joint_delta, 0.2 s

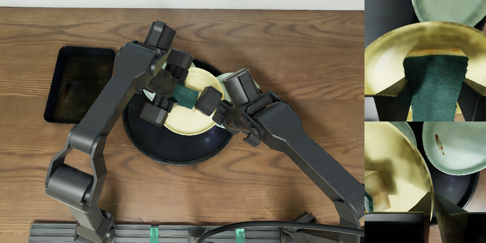R joints 32 85 64 -41 -5 61, 295 -51 162, 35 32 -88, -38 -81 -44, 2. L joints -21 105 91 -62 19 -87, 348 55 169, 9 -38 -92, 88 -40 25, 39. Camera 22 42 900, 33 0 -94, 1 -100 0

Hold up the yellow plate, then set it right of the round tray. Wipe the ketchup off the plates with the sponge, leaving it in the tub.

R500500500500500500498 L506499532461500508461
